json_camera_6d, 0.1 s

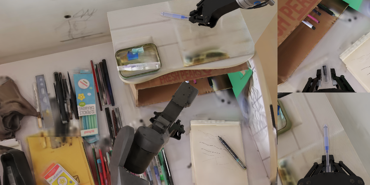R 132 -183 829, -60 16 78, 18 -93 33, 7. L 90 72 898, 34 -16 93, 81 55 -20, 21. Camera 905, 0 -34 -94
{"right": {"position": [0.132, -0.183, 0.829], "rotation": [-0.779, -0.340, -0.526, 0.180, -0.926, 0.333], "gripper": 0.007}, "left": {"position": [0.090, 0.072, 0.898], "rotation": [0.479, -0.819, -0.315, 0.809, 0.551, -0.203], "gripper": 0.021}}

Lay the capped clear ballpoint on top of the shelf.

{"right": {"position": [0.134, -0.181, 0.834], "rotation": [-0.780, -0.343, -0.523, 0.182, -0.925, 0.334], "gripper": 0.000}, "left": {"position": [0.090, 0.072, 0.898], "rotation": [0.479, -0.819, -0.315, 0.809, 0.551, -0.203], "gripper": 0.021}}
